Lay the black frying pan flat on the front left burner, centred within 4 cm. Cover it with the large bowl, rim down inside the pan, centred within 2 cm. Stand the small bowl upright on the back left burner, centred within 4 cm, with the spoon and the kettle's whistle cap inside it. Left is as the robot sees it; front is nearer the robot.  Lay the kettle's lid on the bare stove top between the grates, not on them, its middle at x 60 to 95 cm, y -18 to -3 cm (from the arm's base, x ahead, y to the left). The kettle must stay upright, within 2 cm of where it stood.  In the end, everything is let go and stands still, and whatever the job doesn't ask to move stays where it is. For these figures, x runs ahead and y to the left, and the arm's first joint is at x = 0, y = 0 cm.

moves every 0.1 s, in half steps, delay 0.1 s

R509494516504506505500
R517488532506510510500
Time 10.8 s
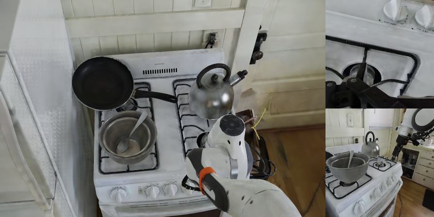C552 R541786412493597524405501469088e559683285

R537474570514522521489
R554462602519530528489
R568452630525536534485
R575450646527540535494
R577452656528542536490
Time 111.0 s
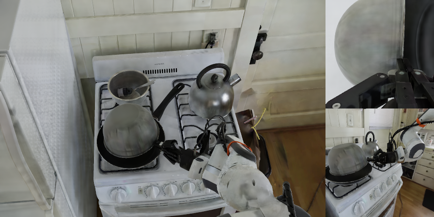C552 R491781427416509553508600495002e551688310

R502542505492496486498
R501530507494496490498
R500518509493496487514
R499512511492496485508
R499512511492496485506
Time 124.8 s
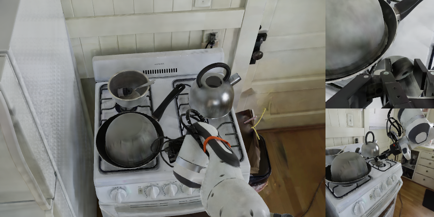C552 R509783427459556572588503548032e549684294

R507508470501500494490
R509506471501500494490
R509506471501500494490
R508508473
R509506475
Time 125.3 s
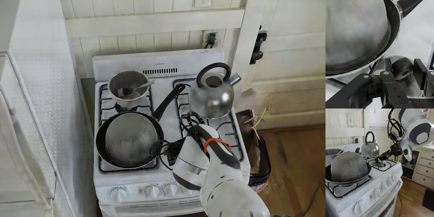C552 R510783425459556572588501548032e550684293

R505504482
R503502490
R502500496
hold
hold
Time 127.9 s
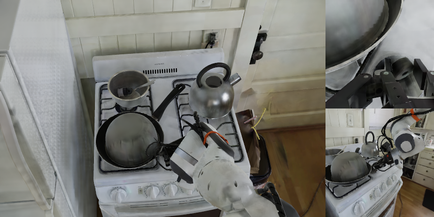C552 R508800434461558571588500548032e545689311

R505500512504500502513
R504500509504500502512
R503504504
R500504500
R498504499
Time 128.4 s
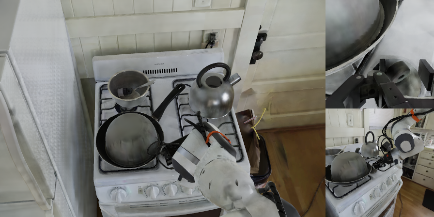C552 R508800436461556573588500548044e545689311

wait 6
R504488489
R510478478
R522454455
R534434434
R547410409497500501518
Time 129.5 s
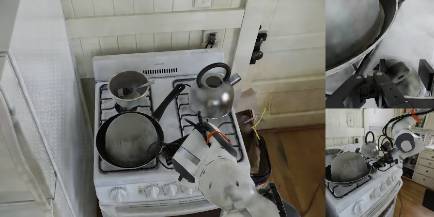C552 R509797435460556573588499548044e547687307

R555392391497502501518
R555388386497502501527
R552392385497502501518
R539418398497502501514
R530442416
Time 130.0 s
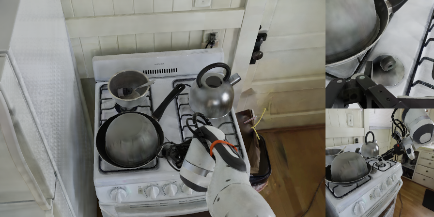C552 R517779422461556573588499548075e552683288

R520472438
R514492458
R511504472
R510506478
R510506482
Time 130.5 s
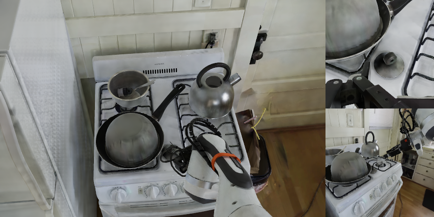C552 R519775416460555573588499548079e555683278

R509504484
R508500486
R504498489
R502496492
R502496496
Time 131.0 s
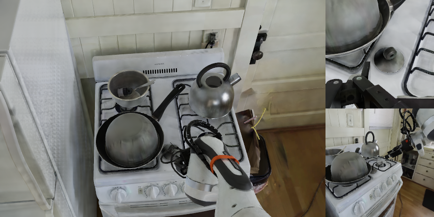C552 R520776415461557572588500548079e556683277

hold
hold
hold
hold
R499502502
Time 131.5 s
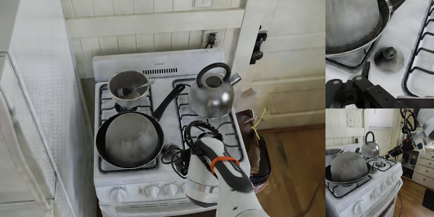C552 R520775414461557573588500547079e556683275

hold
hold
hold
hold
hold
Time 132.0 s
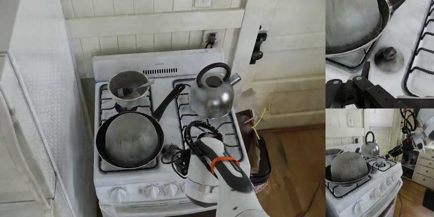C552 R520775414461557573588500547079e556683276

hold
hold
hold
hold
hold
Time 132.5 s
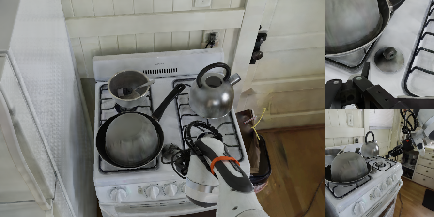C552 R520775414461557573588500547079e556683276

done
